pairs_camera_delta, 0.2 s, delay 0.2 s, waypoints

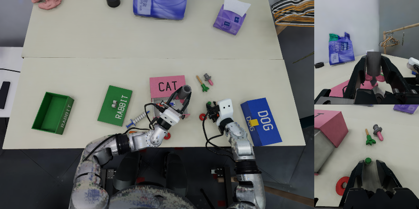R 227 1 714, -25 -60 76, 96 -26 11, 28. L 90 -40 561, 55 -83 -4, 83 55 -3, 30. Camera 691, 3 -27 -96

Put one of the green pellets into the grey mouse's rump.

R: position x=-4 y=+1 z=+2 rotation rx=-0.1 ry=-0.3 rz=-0.8 grip=-8 | L: position x=+0 y=+1 z=+1 rotation rx=-0.5 ry=-0.2 rz=-0.1 grip=-30
